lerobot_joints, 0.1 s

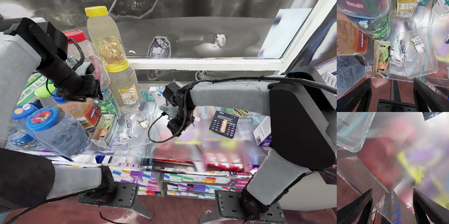R joints 44 100 71 -50 -1 -8, 253 -3 85, 12 14 -98, 78 -62 1, 58. L joints 17 72 86 -82 3 7, 245 316 275, 39 6 -92, 17 -99 0, 59. Camera -81 -4 559, 68 9 -72, 8 -100 -4
{"right_j1.pos": 44.0, "right_j2.pos": 99.5, "right_j3.pos": 70.9, "right_j4.pos": -50.3, "right_j5.pos": -1.1, "right_j6.pos": -7.5, "right_grip.pos": 59, "left_j1.pos": 17.5, "left_j2.pos": 71.6, "left_j3.pos": 86.2, "left_j4.pos": -81.6, "left_j5.pos": 3.2, "left_j6.pos": 6.9, "left_grip.pos": 60}

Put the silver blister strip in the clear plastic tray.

{"right_j1.pos": 36.7, "right_j2.pos": 99.4, "right_j3.pos": 72.6, "right_j4.pos": -52.2, "right_j5.pos": -3.1, "right_j6.pos": -17.9, "right_grip.pos": 60, "left_j1.pos": 17.5, "left_j2.pos": 71.6, "left_j3.pos": 86.2, "left_j4.pos": -81.6, "left_j5.pos": 3.2, "left_j6.pos": 6.9, "left_grip.pos": 61}
